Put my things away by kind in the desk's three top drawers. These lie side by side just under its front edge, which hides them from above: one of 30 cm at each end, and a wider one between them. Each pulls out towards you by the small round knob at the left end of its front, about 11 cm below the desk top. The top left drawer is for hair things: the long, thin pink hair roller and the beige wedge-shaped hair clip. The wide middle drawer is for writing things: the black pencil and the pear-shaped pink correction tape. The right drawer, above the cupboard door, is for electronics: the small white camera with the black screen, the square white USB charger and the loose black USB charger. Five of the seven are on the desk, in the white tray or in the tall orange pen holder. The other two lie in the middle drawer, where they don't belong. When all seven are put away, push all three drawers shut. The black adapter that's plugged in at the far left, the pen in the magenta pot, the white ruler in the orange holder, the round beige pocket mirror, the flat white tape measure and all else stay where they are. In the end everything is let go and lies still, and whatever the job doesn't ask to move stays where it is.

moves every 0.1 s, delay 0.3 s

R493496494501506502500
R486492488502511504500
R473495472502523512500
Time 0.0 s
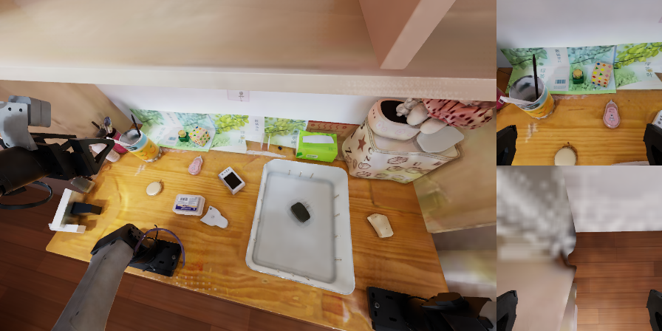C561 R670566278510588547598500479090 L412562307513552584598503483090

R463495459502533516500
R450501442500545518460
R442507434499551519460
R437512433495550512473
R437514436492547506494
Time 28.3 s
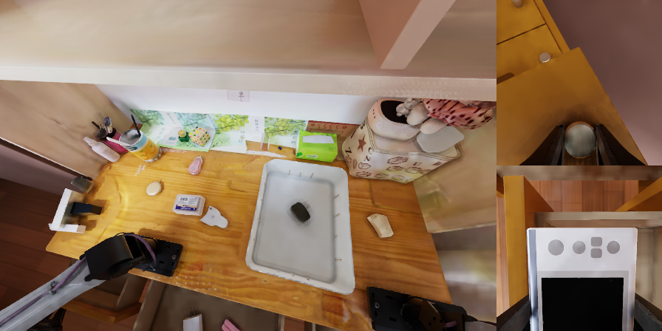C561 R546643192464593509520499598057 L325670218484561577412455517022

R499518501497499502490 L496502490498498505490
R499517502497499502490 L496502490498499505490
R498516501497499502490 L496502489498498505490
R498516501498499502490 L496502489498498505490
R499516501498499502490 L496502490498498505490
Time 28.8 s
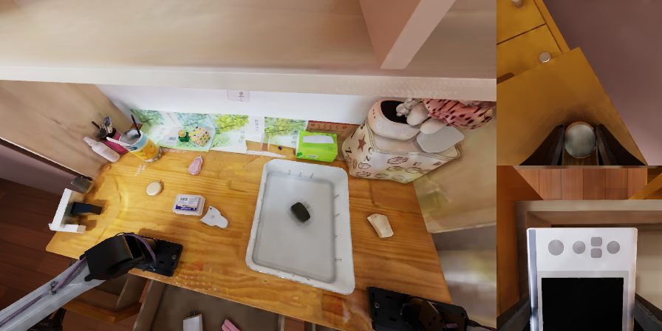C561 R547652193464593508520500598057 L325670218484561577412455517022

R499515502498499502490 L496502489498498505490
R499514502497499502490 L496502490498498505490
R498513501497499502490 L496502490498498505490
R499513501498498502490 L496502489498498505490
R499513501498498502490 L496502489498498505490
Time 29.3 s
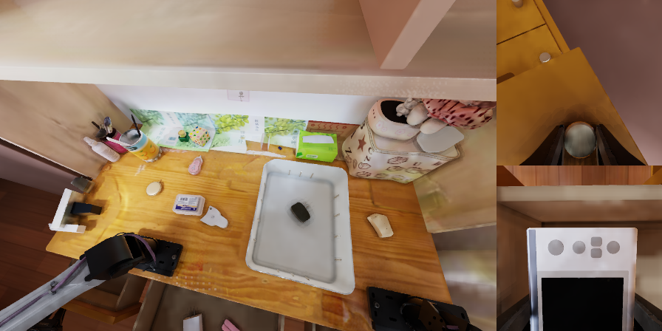C561 R547659194464593508520500598057 L325670218484561577412455517022

R499513502498499502490 L496502490498499505490
R499512502498499502490 L496502490498498505490
R499512502 L496502489498498506490
R500512503 L496502489498498505490
R499512502499499501490 L496502490498498505490
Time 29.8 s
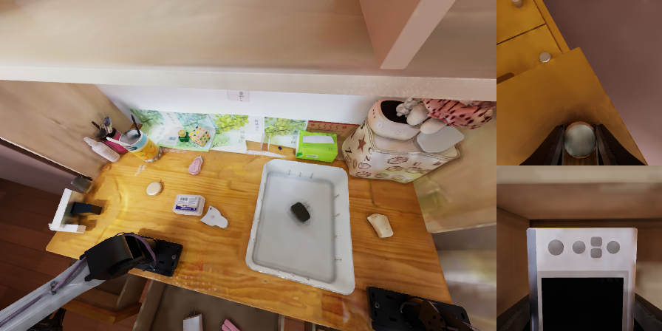C561 R547665196464593508520500598057 L325670218484561577412455517022

R498511500 L496502489498498505490
R495508495 L496502490498498505490
R493507492498499502490 L496502490498498505490
R494507494498499502490 L496502489498498505490
R496508497 L496502490498498505490
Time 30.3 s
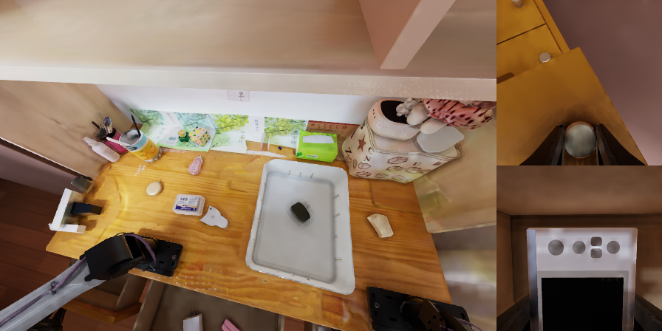C561 R547671197464593508520499598057 L325670218484561577412455517022

R498508500500498500490 L496502490498498505490
R497508499 L496502489498498505490
R494508500 L496502489498498505490
R492508502500497500490 L496502490498498505490
R491505503500498500490 L496502489498498505490
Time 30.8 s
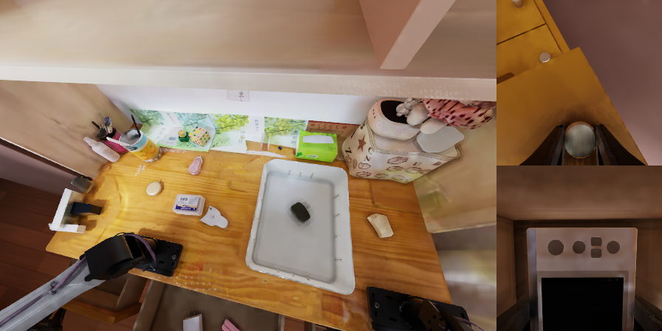C561 R545675195463593507520500598057 L325670218484561577412455517022

R493505503500499498490 L496502489498498505490
R494505502 L496502490498498505490
R494505501 L496502490498498505490
R500500500500500500490 L500500500500500500490
R500500500
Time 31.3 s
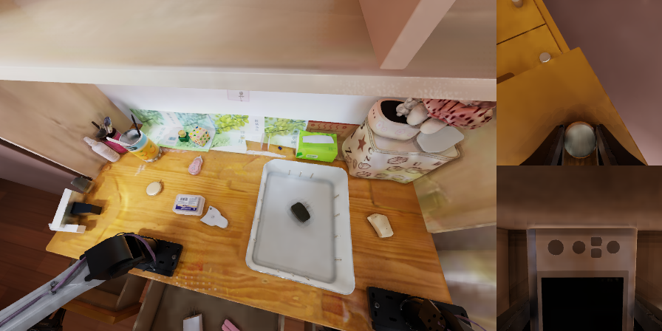C561 R543677196462592508518499598057 L325670218484561577412455517022

hold
L501500497
R500502502500501499490 L501500497
R502504504501501498490 L500500498
R503506505501501497490
R503505505501501497490
R503505505501501497490
R503505505501501497490
R503505505501501497490
R503505505501501497490
R503505505501501497490
R503505505501501497490
R503505505501501497490
R503505505501501497490
R503505505501501497490
R503505505501501497490
R503505505501501497490
R503505505501501497490
R503505505501501497490
R503505505501501497490
R503505505501501497490
R503505505501501497490
R503505505501501497490
R503505505501501497490
R503505505501501497490
R503505505501501497490
R503505505501501497490
R503505505501501497490
R503505505501501497490
R503505505501501497490
R503505505501501497490
R503505505501501497490
R503505505501501497490
R503505505501501497490
R503505505501501497490
R503505505501501497490
R503505505501501497490 L500500500500500500517
R503505505501501497490 L500500500500500500517
R503505505501501497490 L500500500500500500515
R503505505501501497490 L504500501500503501500
R503505505501501497490 L505500502500504501500
R503505505501501497490 L506500502499505501500
R503505505501501497490 L501488494496504503500
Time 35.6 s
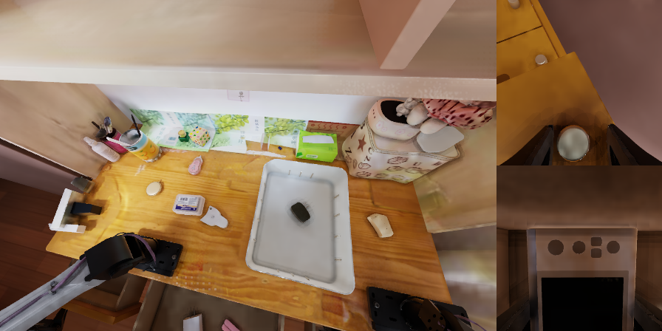C561 R543677196461592508518499598057 L324670218481561577411456513037

R503505505501501497490 L496475486493503505500
R503505505501501497490 L492473482488500508500
R503505505501501497490 L489472478483498512500
R503505505501501497490 L488468478480496513500
R503505505501501497490 L487465477479494514500
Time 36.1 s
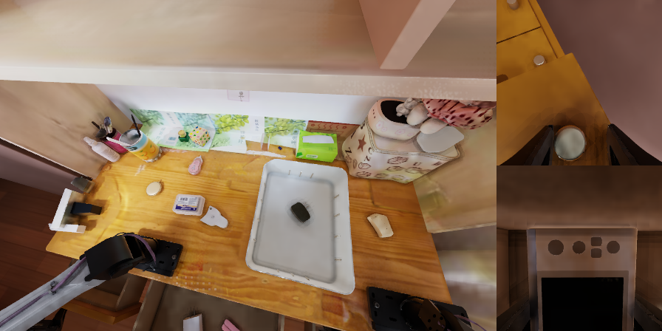C561 R543677196461592508518499598057 L323670217480562576411457512037

R503505505501501497490 L487453481477492513500
R503505505501501497490 L491446485475491510500
R503505505501501497490 L501441492472490505500
R503505505501501497490 L508439493469490501500
R503505505501501497490 L529444508464501492500
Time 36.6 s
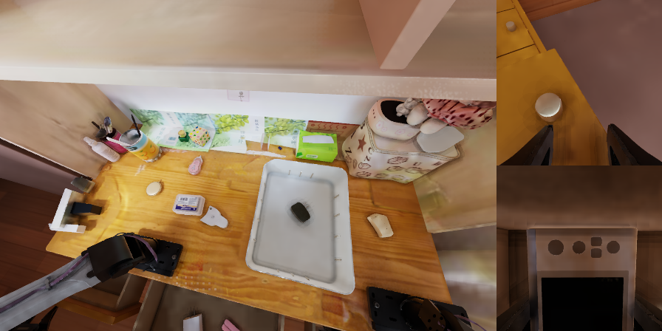C561 R543677196461592508518499598057 L322659214468571562413452510037

R503505505501501497490 L548450518459511484500
R503505505501501497490 L567462528457527477540
R503505505501501497490 L582472534458538471540
R503505505501501497514 L586480534461547469534
R503505505501501497509 L587484532465552468514
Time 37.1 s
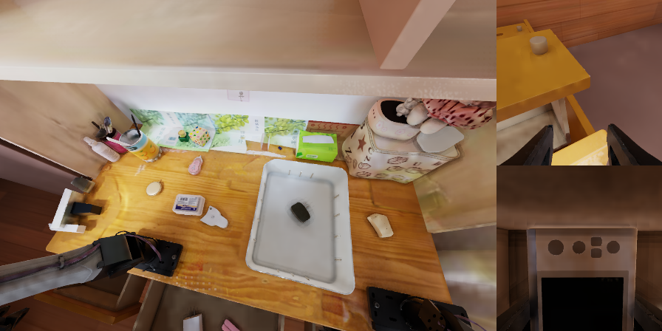C561 R543677196461592508518499598057 L329634219468589533411460522046

R504502506502501496508 L583484528470556469508
R507497502501500495500 L579483525474558470500
R511493503501499494500 L576484524478558472500
R512490503501499494500 L575484524480559472500
R511487501500499495500 L573485525484559474500
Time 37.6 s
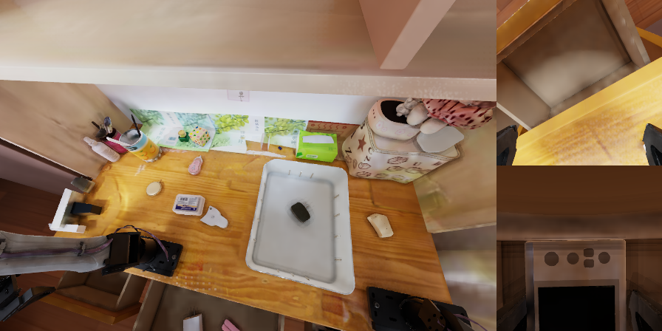C561 R542677197460591510521498598065 L353625239506600503433501575089

R510484501501499496500 L570486525486559475500
R511481502501500496500 L567488522489557478500
R511480504502500496500 L563489520491556480500
R512478505502500496500 L558490516494555482500
R513477507503499496500 L555490515496554483500
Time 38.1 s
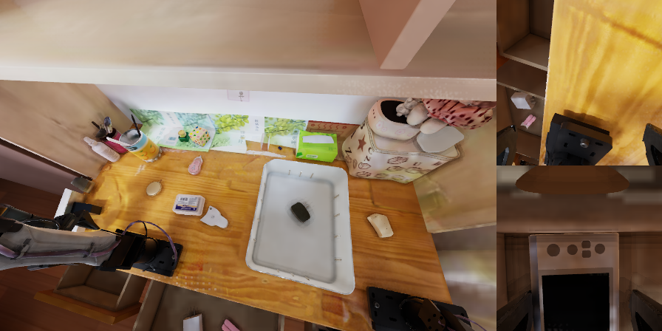C561 R543674197464593512521496598065 L376622258525594476502524597089

R512474507503499496500 L552492511498554485500
R512473506503499496500 L550492508500554486500
R511472507503500496500 L547493503500556486500
R510472506503500496500 L543493500500559487500
R509471506504500496500 L540494493499561487500
